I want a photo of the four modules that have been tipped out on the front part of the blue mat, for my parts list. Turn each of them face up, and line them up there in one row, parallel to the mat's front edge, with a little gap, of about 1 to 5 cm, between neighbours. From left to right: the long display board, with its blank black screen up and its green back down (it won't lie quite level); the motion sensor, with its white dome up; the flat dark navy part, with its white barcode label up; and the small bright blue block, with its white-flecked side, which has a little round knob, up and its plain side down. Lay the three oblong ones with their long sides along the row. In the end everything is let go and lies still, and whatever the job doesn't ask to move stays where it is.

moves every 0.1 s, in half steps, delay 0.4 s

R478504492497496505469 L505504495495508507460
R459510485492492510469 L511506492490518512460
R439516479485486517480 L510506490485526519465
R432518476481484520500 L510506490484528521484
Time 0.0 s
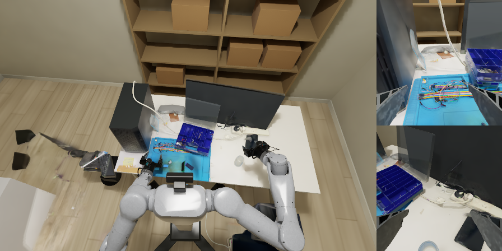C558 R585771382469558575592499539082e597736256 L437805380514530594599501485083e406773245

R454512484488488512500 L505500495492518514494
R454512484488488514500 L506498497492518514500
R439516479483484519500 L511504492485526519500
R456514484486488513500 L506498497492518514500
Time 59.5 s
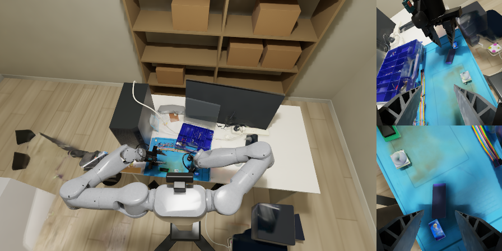C558 R500823360478597513557502582041e583723343 L457797366576563515479546413043e366730296

R494530501
R496522501
R498514502
R500510502
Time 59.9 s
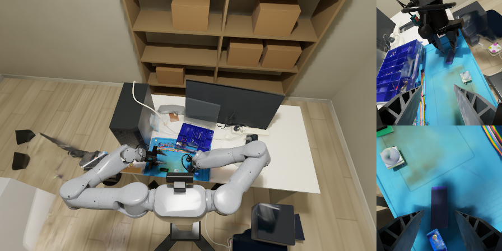C558 R499830361478597513557502582041e580727345 L457797366576563515479546413043e366730296

R500506502500502500460
R500504502500502500460
R500502500500500500472
R500504500500500500476
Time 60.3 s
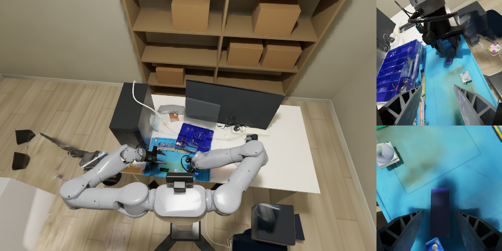C558 R498833361478597513557502582041e578729347 L457797366576563515479546413043e366730296

R502498500500500500476
R502492500500500500476
R502476500
R502464502
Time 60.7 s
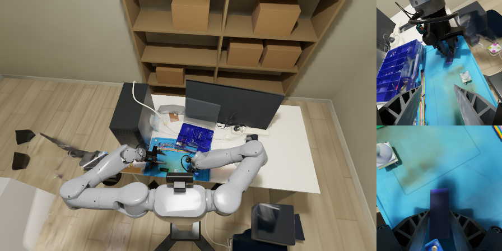C558 R498834361478597513558502582024e578729347 L457797366576563515479546413043e366730296

R501452506
R503446506
R501462508
R501484508
R503496504
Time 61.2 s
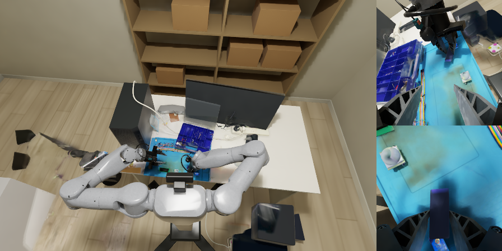C558 R498829360478597512557503582024e580727346 L457797366576563515479546413043e366730296

R503498504
R503498504
R501498504
hold
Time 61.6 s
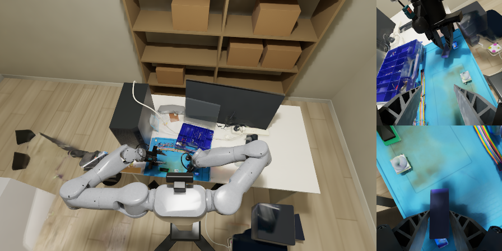C558 R498823360478597512557503582024e581724344 L457797366576563515479546413043e366730296

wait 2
R500492500497500507490 L508500499511506496500
R500484500494498511490 L516500499521512494500
R500478502489498518490 L519502492527514491500
R499478504486500525490 L521500494531516490500
R503478507486502525490 L519504492531518490500
R503478506484500525490 L519502492533518490500
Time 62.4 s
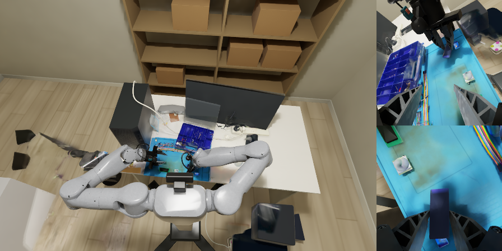C558 R498822360474596510556507582024e584723342 L459796367578561517477553419043e366730296

R503478506485498527490 L519502492533518490500
R503480507484500525490 L521502492531518490500
R503482506484500525490 L521502494531518490500
R500482502484500525490 L521502494531518490500
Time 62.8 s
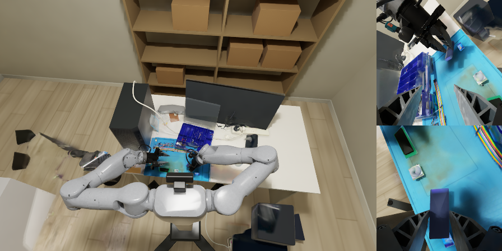C558 R497818360459591500552523582024e589723336 L463796366583551520472571436043e366730296

R502484502484500525490 L519504494531518490500
R502482502484498525490 L519504494533518490500
R502484502484498525490 L519502494533518490500
R500484502484498525490 L522502496531518490500
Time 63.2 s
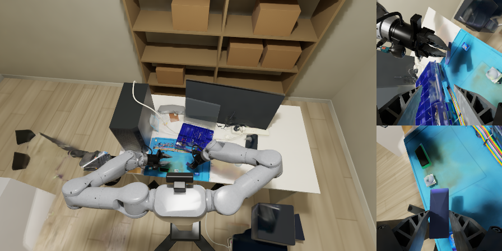C558 R496812360441580488543544579024e593725331 L467795366590539520470588463043e367732298

R500486500482498526490 L522502498531518490500
R500486500482498526490 L522502496533518490500
R498486500484498525490 L520502496533518490500
R498484498484498525490 L520502496531518490500
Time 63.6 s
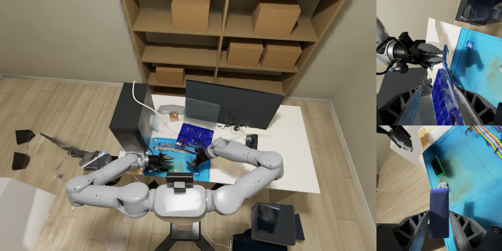C558 R496808360428567480533558574024e594726330 L471795365594529517473595487043e367735302

R496484499482496526490 L520502498533516490500
R496488501484496523490 L518502497531516490500e511532516
R496496501490498514490 L511502496517510495500e507526507
R496496499492498514490 L508500501517508495500
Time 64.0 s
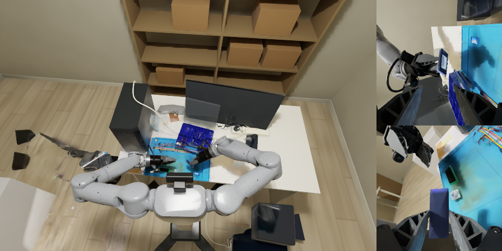C558 R496803360418549472520571567024e593729332 L475795364598520509479597514043e369740307

R495490497489498518490 L508498499521512494500
R496492499489498516490 L510498500521512492500
R496494499490498512490 L511498502521510492500
R494492499492498512490 L511498502521510494500
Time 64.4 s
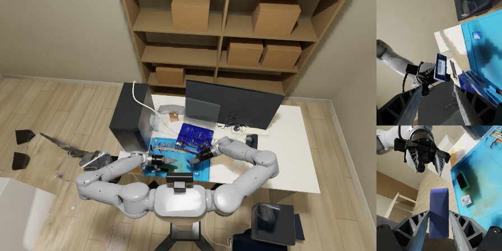C558 R495801361412534467508579561024e591732334 L478795364599514503486593534043e371745310

R496494499496498509490 L508498501515508495500
L505496503507504497500
hold
hold
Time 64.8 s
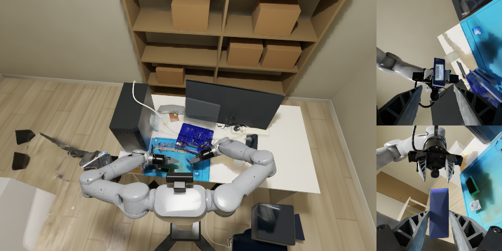C558 R495798361410522464499584555024e589735336 L479796363600509496494587549043e373748313

hold
hold
hold
hold
